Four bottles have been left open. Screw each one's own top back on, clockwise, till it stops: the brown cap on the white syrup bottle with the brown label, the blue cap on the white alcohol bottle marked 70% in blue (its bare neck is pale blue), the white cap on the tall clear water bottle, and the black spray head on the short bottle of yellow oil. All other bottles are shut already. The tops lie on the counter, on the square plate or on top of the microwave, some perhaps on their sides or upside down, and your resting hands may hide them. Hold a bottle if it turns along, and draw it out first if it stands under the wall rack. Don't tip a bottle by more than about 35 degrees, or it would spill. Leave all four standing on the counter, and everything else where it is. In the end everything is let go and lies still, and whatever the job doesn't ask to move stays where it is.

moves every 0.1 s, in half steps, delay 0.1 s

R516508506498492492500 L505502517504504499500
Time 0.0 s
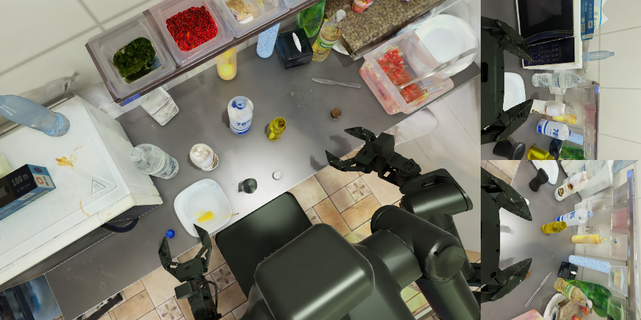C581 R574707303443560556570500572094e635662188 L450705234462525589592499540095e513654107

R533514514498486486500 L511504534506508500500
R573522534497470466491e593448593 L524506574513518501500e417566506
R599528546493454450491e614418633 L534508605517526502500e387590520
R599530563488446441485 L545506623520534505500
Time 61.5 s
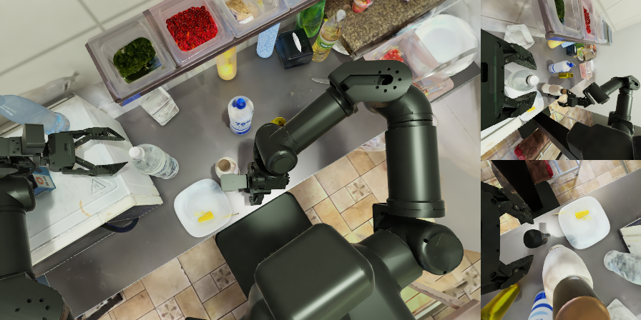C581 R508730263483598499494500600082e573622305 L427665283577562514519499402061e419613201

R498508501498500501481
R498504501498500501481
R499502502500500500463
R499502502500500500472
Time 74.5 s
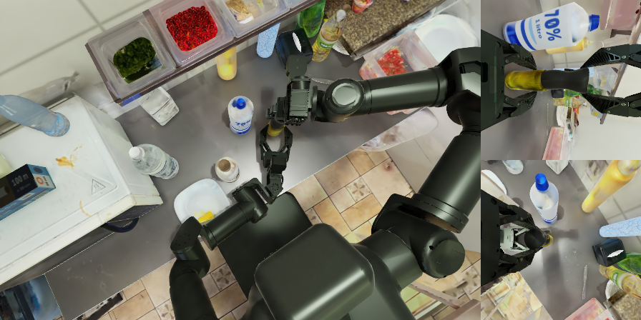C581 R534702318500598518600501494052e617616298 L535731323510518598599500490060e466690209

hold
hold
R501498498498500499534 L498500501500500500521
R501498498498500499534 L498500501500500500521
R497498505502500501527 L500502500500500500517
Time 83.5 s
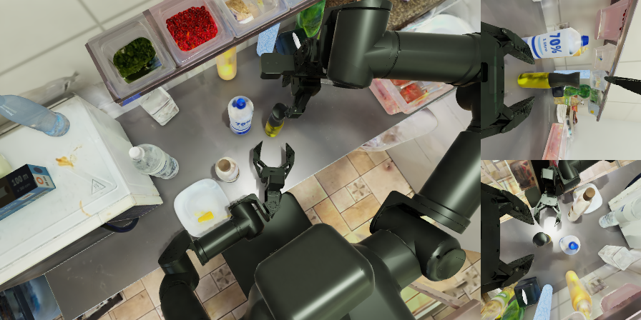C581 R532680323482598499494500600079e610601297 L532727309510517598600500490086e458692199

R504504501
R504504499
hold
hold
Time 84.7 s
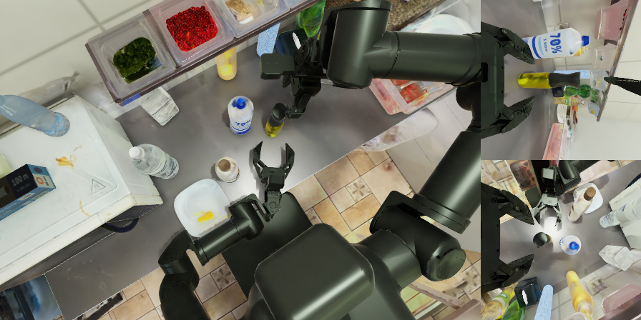C581 R532681323483598499495500600079e610601297 L532727308510518598600500490086e458692198

hold
hold
hold
hold
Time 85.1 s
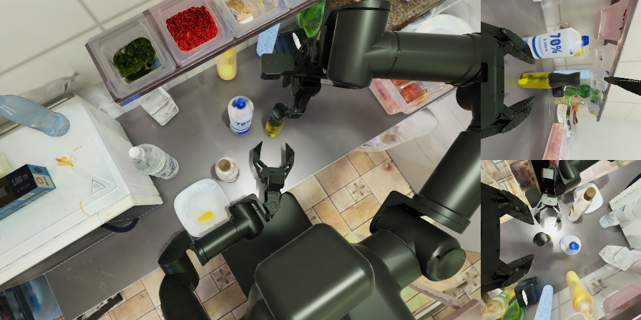C581 R532681323483598499495500600079e610601297 L532727308510518598600500490086e458692198

done
